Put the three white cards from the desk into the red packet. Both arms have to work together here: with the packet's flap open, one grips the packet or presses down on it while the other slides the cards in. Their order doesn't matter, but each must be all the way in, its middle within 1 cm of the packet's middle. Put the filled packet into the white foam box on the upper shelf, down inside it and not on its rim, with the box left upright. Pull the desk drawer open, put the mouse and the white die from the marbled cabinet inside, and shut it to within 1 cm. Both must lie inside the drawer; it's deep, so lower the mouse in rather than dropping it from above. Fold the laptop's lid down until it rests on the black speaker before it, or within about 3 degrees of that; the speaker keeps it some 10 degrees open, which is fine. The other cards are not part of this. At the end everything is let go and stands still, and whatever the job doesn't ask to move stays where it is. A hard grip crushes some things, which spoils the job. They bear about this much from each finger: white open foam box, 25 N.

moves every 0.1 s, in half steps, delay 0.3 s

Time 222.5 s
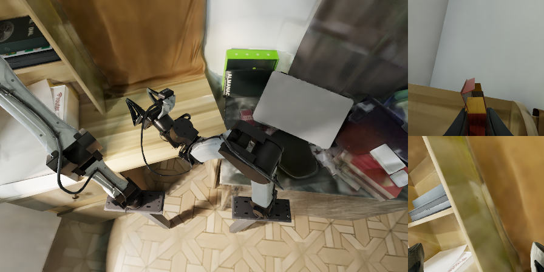C563 R451642359432466565554536576083 L376528365464442573593481531015

L481510561514498496500
L485510556512498497500
L489514547508498498500
L490516541
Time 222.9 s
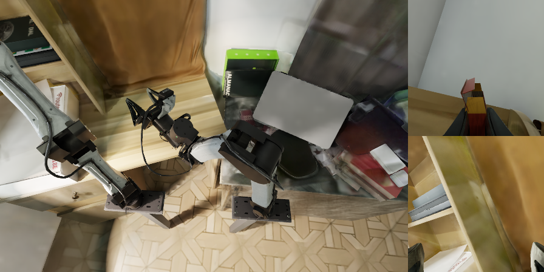C563 R451642359432466565554536576083 L373529377464437569593477527015

L495524534493502497500
L498534532482506494500
L498542532476508491500
L502544529475510490500
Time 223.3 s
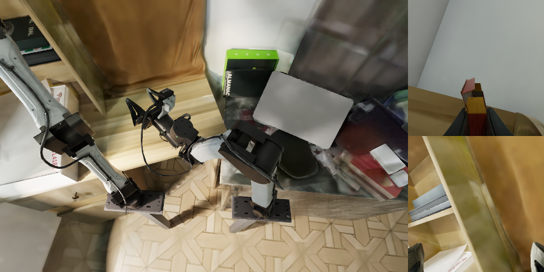C563 R451642359432466565554536576083 L371531382463435567593475528015

L510536524477512493500
L513532520479514496500
L516524514481512500500
L516522511484512500500
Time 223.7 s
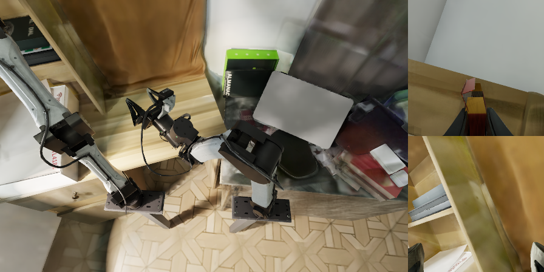C563 R451642359432466565554536576083 L368539387459448575591471530015

L519512507489510502500
L518508506491510501500
L516506504493508500500
L515500502497508502500
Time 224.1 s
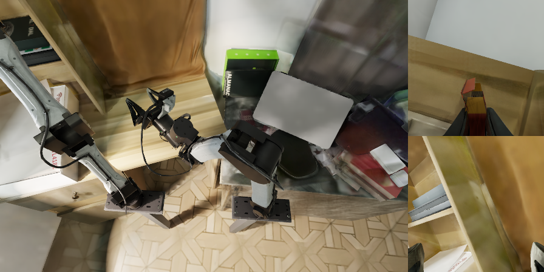C563 R451642359432466565554536576083 L368543389460454580591472529015

L512500504498506504517
L512500504497506502517
L508500502498504501509
L505500501
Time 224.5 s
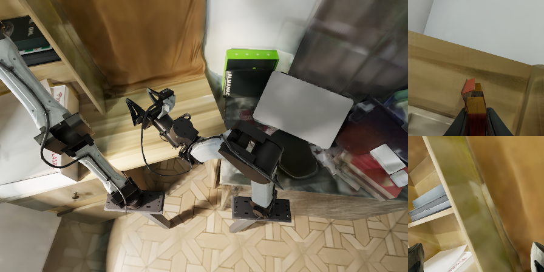C563 R451642359432466565554536576083 L368544389461456581592472528023

L505506490
L509506473
L516502453
L525490440
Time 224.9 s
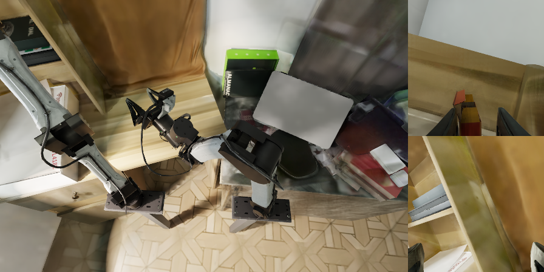C563 R451642359432466565554536576083 L369544389463456582592473527031

L531480432503502501511
L533478431503502501511
L525484452504502500506
L520490460503504498510
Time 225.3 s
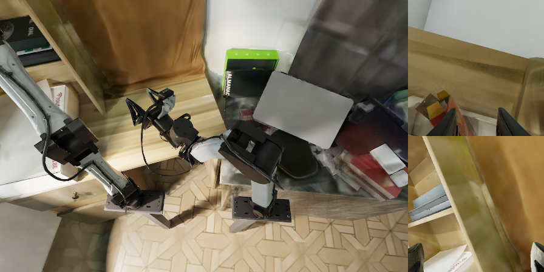C563 R451642359432466565554536576083 L370545382462458583592474529037

L514496466501504497510
L511498465500502496505
L514496473
L517496473502502496509
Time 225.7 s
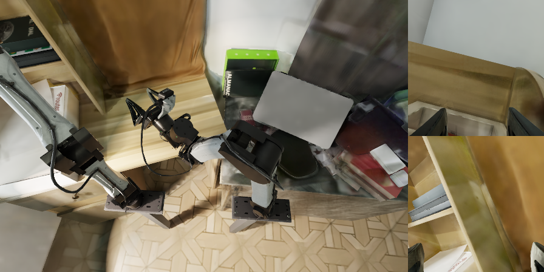C563 R451642359432466565554536576083 L373542375463456582593475528051

L513498476501502495509
L510500475501502495505
L511498477
L511498477
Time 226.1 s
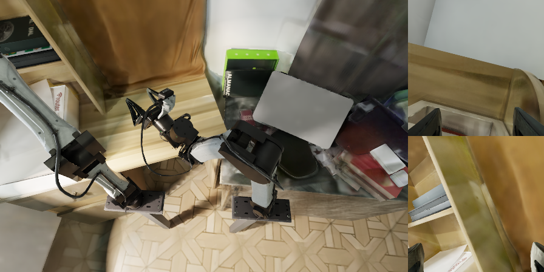C563 R451642359432466565554536576083 L374542371464456582593475528059

L511498477
L509500480
L509500488
L505502492
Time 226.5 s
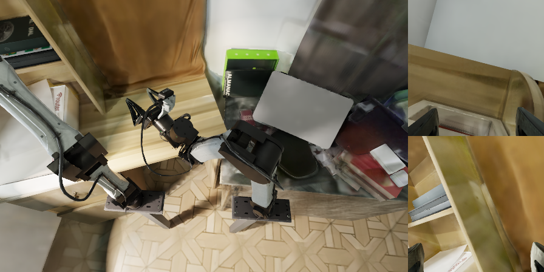C563 R451642359432466565554536576083 L375541368464456582593475527060

L503504493
L503504493
L503504493
L504500495
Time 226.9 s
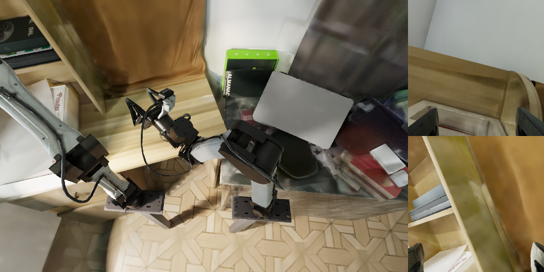C563 R451642359432466565554536576083 L376541367464456582593475527060

L502498496
hold
hold
hold
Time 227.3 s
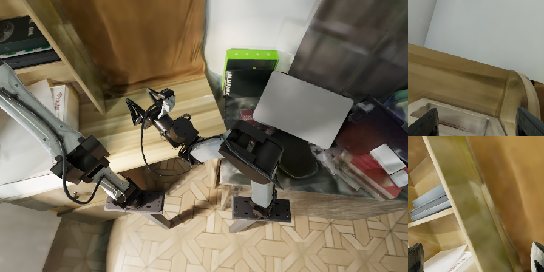C563 R451642359432466565554536576083 L376541366464456582593473526060

hold
hold
hold
hold
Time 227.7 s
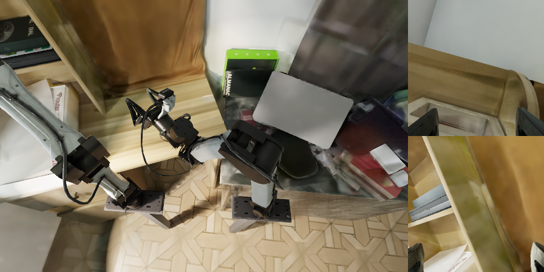C563 R451642359432466565554536576083 L376541366464457582593473526060

hold
hold
hold
hold
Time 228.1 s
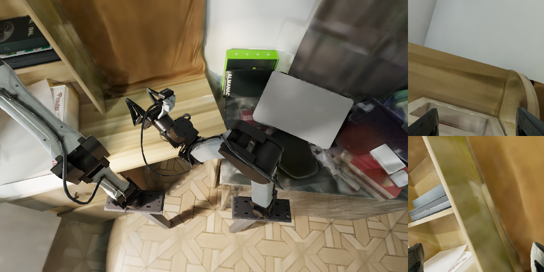C563 R451642359432466565554536576083 L376541366464457582593473526060

hold
hold
hold
hold
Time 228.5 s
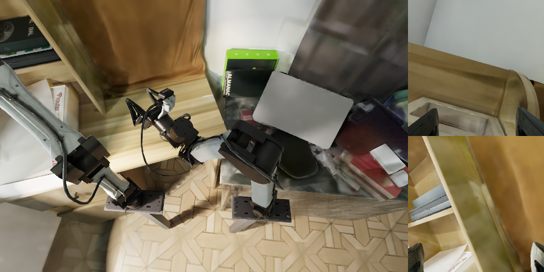C563 R451642359432466565554536576083 L376541366464457582593473526060

done
